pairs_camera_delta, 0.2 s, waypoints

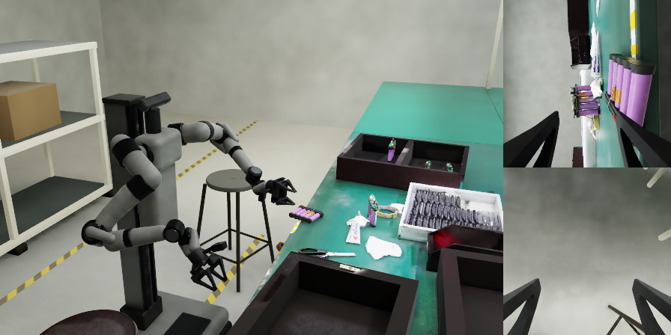R -109 387 1593, 65 75 -13, -32 11 -94, 89. L 169 122 1934, 70 33 -64, -6 91 40, 54. Base. Camera 844, 0 -94 -34

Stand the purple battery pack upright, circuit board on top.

R: position x=+0 y=+0 z=+0 | L: position x=-11 y=+32 z=+5 rotation rx=-2.3 ry=+2.4 rz=-2.4 grip=+1 | base forward=+0 left=+0 turn_left=+0.0
